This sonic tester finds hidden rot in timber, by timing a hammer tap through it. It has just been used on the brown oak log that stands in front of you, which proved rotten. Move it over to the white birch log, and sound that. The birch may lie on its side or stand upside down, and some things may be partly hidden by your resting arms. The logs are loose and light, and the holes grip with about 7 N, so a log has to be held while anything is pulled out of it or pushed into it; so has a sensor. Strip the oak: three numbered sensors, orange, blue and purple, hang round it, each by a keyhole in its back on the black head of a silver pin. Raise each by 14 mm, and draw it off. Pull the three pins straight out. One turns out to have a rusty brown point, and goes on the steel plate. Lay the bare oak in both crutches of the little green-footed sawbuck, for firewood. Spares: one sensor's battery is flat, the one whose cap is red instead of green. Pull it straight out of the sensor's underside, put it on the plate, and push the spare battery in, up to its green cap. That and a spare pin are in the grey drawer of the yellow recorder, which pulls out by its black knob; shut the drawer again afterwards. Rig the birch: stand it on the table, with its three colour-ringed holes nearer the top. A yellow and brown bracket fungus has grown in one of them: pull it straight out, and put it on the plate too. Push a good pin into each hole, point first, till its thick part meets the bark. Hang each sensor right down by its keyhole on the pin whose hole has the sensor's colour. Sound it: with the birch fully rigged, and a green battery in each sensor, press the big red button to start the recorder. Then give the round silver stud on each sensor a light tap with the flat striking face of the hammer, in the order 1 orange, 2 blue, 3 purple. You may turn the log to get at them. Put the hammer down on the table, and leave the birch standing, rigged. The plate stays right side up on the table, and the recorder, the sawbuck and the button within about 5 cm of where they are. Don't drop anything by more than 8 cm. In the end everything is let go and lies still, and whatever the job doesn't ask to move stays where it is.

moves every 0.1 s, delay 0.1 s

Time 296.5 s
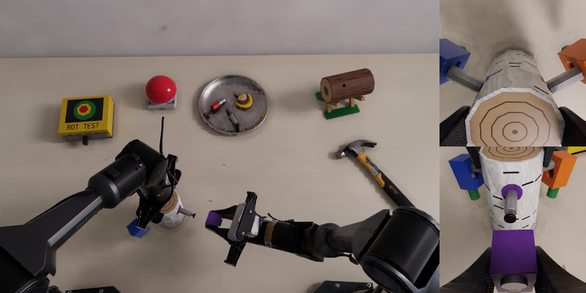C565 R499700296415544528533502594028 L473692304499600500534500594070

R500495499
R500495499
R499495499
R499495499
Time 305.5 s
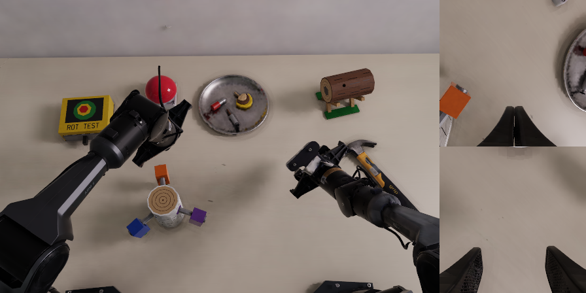C565 R561704337484575564570463561051 L476678339502595531567475570000

R539506504490508495500 L496498539508510506500
R544506503489509494500 L496498545509511507500
R531505501492506496500 L496497533507508505500
R532505497491505497500 L495497532506508505500
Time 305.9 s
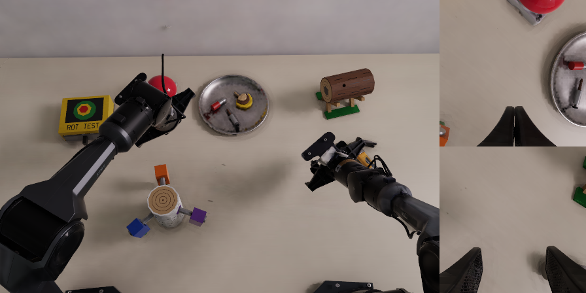C565 R572705339493580559574464557051 L475679350500593536574476562000

R537505495489506497500 L494498534507509506500
R543504494487507498500 L493498541508511507500
R531504495489506500500 L494497532506508506500
R531502492489505502500 L493498532506508506500
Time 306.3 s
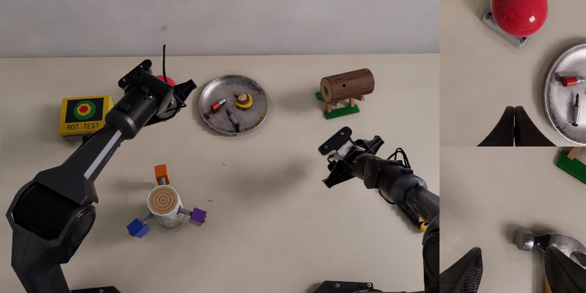C565 R585706338500587550576468556051 L473681361498591542583478552000

R535501488488505504500 L492499534507509507500
R540499486486505505500 L490500539508511509500
R527500489489503504500 L492498530506508507500
R526496487491502507500 L490499531506508507500
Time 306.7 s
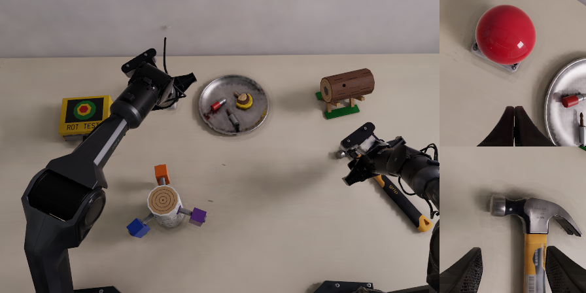C565 R597705336500592539580477555051 L471684371495589546589483542000

R529492484491501511500 L489500535507509508500
R532489483491501513500 L487501539507511509500
R524489485494499514500 L485502539507511510500
R516491487497498512500 L485501535507510510500
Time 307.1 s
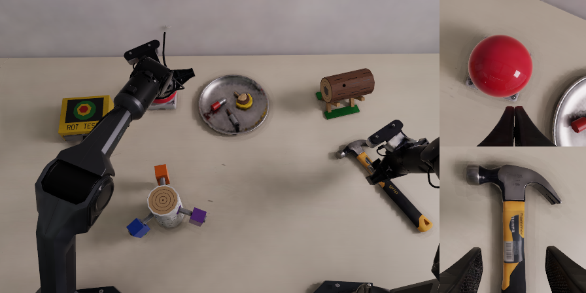C565 R608702332490594532584490554051 L467687382492586551595490531000

R511493490498498511500 L487500530507508509500
R507494493499498509500 L489498525506507507500
R502502497499499506500 L492495519505505505500
R498507499499499504500 L494493515504503503500
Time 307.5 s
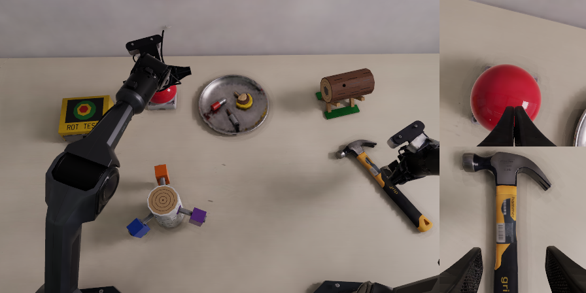C565 R611701330482593532583497555051 L464690389489583555598498522000

R496510500499499503500 L495493512504502502500
R497510501 L495493511503502502500
R497508500 L495492509503501501500
R497508500 L496491507
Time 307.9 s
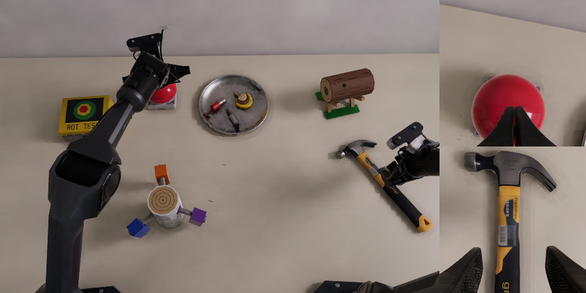C565 R611703331480593531583499556051 L463691392489582556598500519000

R497508500 L497491505
R497509500 L498491504
R497508500 L498491504
R497506499 L498492504
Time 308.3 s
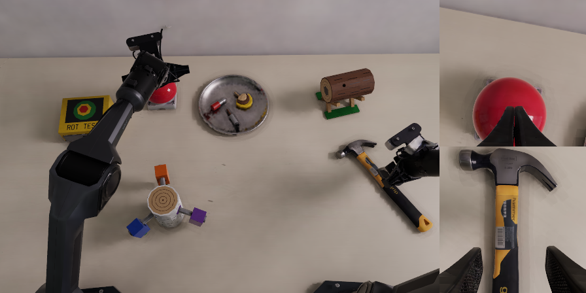C565 R611706331480593531583499556051 L463691392489582556598500519000

R497503499 L498493503
R497502498 L499496501
R497502498 L500498500
R497502498
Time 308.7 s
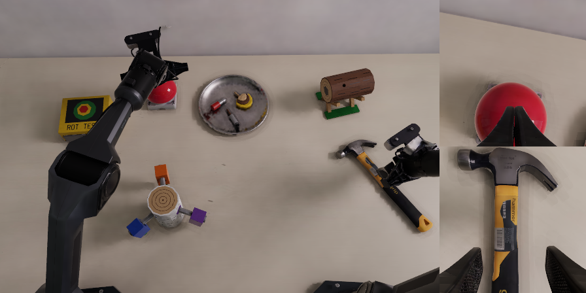C565 R611706331480593531583500556051 L462689393489581557598500520000

R497501499
R498501499
hold
hold
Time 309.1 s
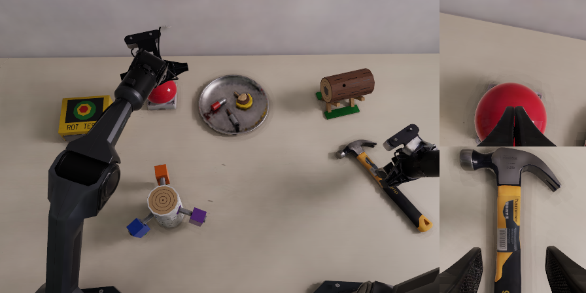C565 R610706331479593531583500556051 L462689393489581557598500520000

hold
hold
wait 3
R498507502 L501509500
R497514503 L501517500
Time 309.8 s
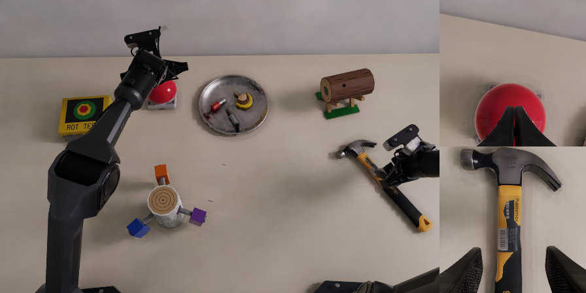C565 R610707331479593530583501556051 L462689393489581558598500519000

R496520505500501500500 L501522500
R496520506 L501523500
R497517506 L501522500
R498512504 L501520500
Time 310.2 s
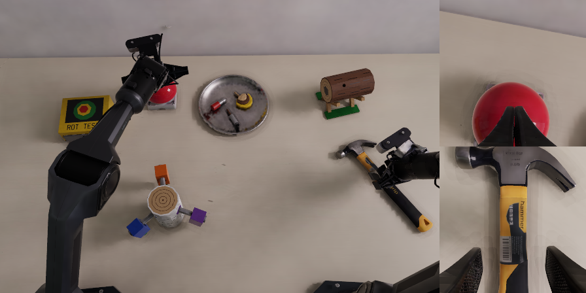C565 R608713332478593530584502555051 L462693393489580559598499519000

R499510504 L501519499
R499508503 L501517499
R499508503 L501517499
R499508503 L501517499
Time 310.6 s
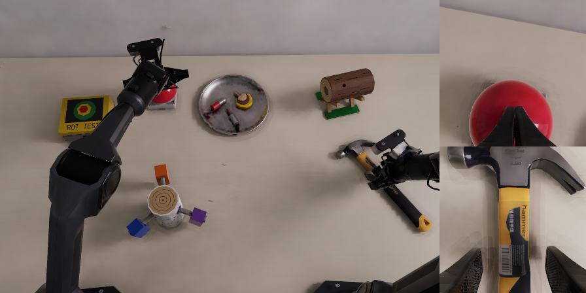C565 R607716333479593530584502555051 L462696393489580559598499519000

R499507503 L501516499
R500505502 L501516498
R500503501 L501517498
L501517497
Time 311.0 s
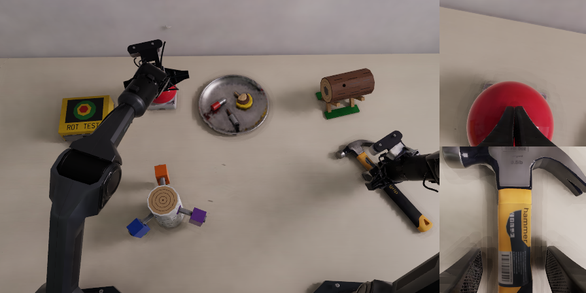C565 R607719333479593530584501555051 L462697394489579560598499519000

L500516496497500501500
L500516496496500501500
L500516496496500501500
L500516496496500501500
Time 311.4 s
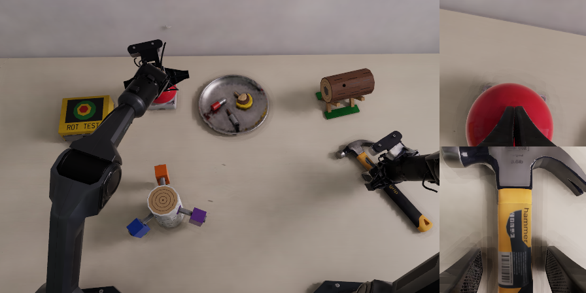C565 R607719333479593531584501555051 L462697394489579561598499519000

L499515496496499501500
L499514496497499501500
L499514496497500501500
L499513496497500501500
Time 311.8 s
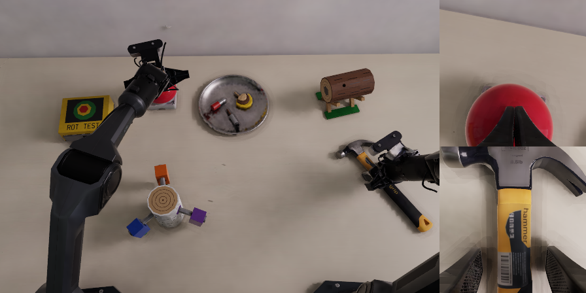C565 R607719333479593531584501555051 L462697394489579561598499519000

L499512496497500501500
L499510496
L499508496
L499505497
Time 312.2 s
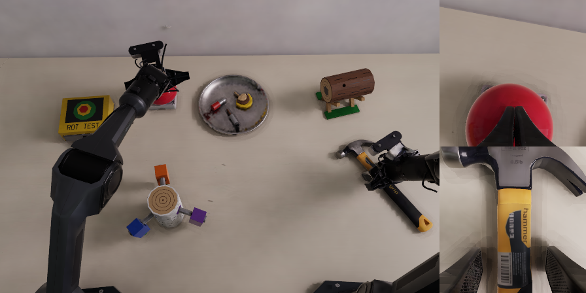C565 R607719333479593531584501555051 L462699394489579560598499519000

L499505497
L499505497
L500505498
L500504498
L500504498
L500504498
L500504498
L500504498
L500504498
L500504498
L500504498
L500494498
L500483497
R500499500500501500460 L502472492498500499540
R500499500500501500460 L505461486497499498540
R500500500500501500472 L508461475496499497540
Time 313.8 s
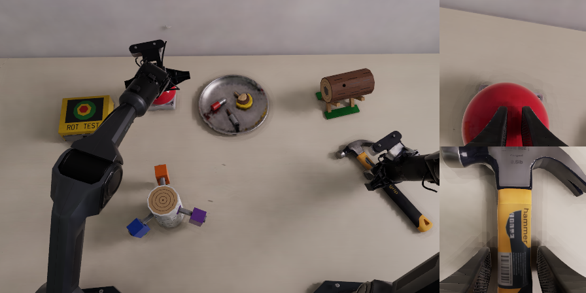C565 R607719333479593531584501555031 L463697393489581558598500518021

R500500500500500500485 L511459469497500495540
R500499500500500500485 L517453470500501494540
R500499500500501500485 L519448472503502493535
L519448470503502493518
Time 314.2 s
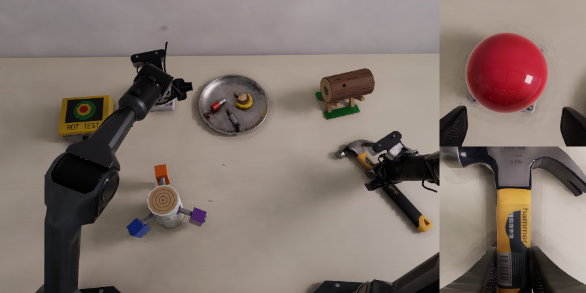C565 R607719333479593531584501555025 L466696378490589545598502519089

L517452469503501492506
L513456481505501493500
R500497500 L512458480504501493500
R500493500 L511459475504500493500
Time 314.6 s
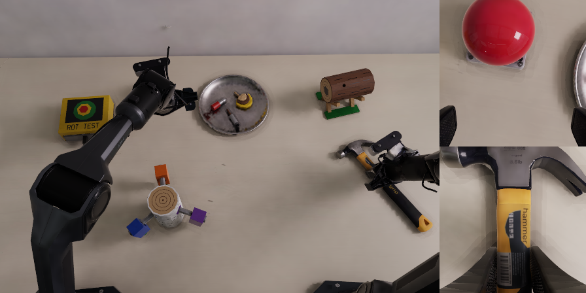C565 R607719333479593531584501554025 L470692367493592540598500517095

R500491500 L512458468503500493500
R501491501 L511461480504500493500
R499485504501498500490 L510462479504500493500
R495480506501497500490 L509463474503500493500
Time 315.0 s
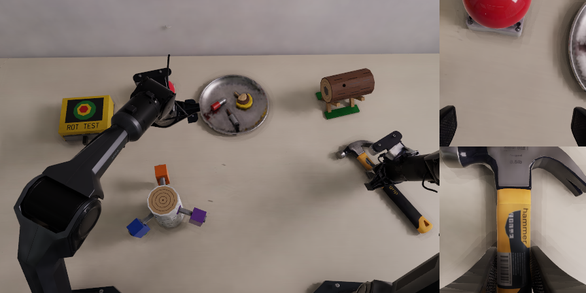C565 R607719333480593529585502553025 L472689356496594534598498517095

R493475508502497500490 L509464467502501493500
R496477509503497500490 L509465479504501493500
R488480515503496500490 L507466478504500493500
R479482521502494500490 L506467474504500493500
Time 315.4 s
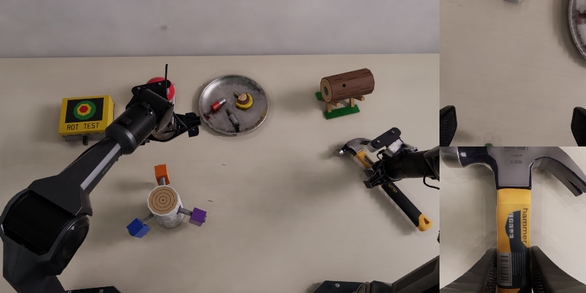C565 R604715334479593529584502555025 L473687344499596529599497517095

R470482525502493500490 L506468466502500493500
R478485520502495501490 L506469478504500493500
R476487518501495501490 L505471478503500493500
R471488519501494501490 L504473474503500493500
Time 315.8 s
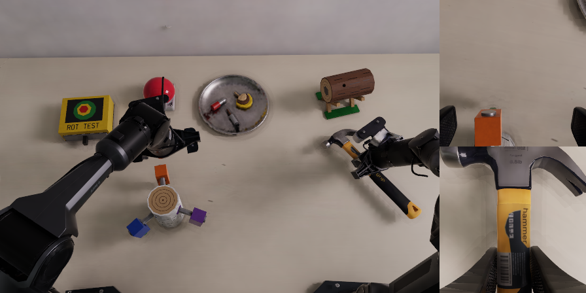C565 R595712339477593528580502559025 L474686333500597524599496517095

R465489521501493501490 L504474467502500493500
R472490517501494501490 L505474477504500493500
R471490515501494501490 L504475477503500493500
R467490515501494501490 L502477474503500493500
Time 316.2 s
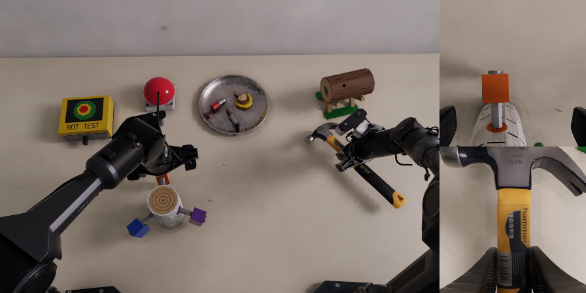C565 R584711344474593525576504564025 L473685321503598518599494516095

R463489517501494501490 L501478467501500493500
R471490514501495501490 L502478478503500493500
R470489512501495501490 L503479483504500493500
R466489511501494501490 L503479486504500493500
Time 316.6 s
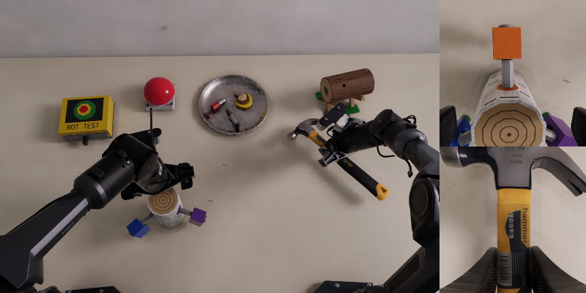C565 R573710347472593523573505569025 L472685310504599512598494516095

R461489512501494501490 L503480484504500494500
R470489510501495500490 L504480491505500494500
R469489508501495501490 L504480498506500494500
R466489507501494501490 L505479504507499494500
